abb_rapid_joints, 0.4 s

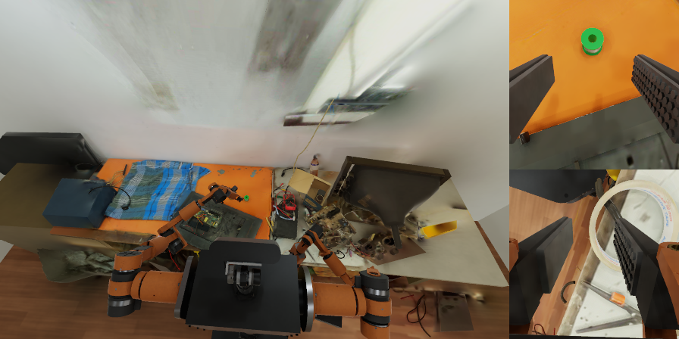R joints 121 -68 -129 -105 43 110 -60, 257 -219 51, -2 8 -100, 95 30 1, 32. L joints -120 -86 140 -83 -20 71 -11, 623 122 131, 38 -32 -87, -63 -78 1, 59. Camera -111 -28 1351, 62 4 -78, 6 -100 0
T_ROB_R: MoveAbsJ [120.6,-67.5,-129.2,-104.9,43.0,110.0,-59.8], vmax, fine, tool0;
T_ROB_R: g_MoveTo 32.3;
T_ROB_L: MoveAbsJ [-120.1,-86.3,139.6,-83.4,-20.1,71.1,-11.1], vmax, fine, tool0;
T_ROB_L: g_MoveTo 58.7;

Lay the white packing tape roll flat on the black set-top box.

T_ROB_R: MoveAbsJ [120.7,-66.3,-132.9,-101.1,43.0,104.8,-66.0], vmax, fine, tool0;
T_ROB_R: g_MoveTo 34.4;
T_ROB_L: g_MoveTo 59.8;
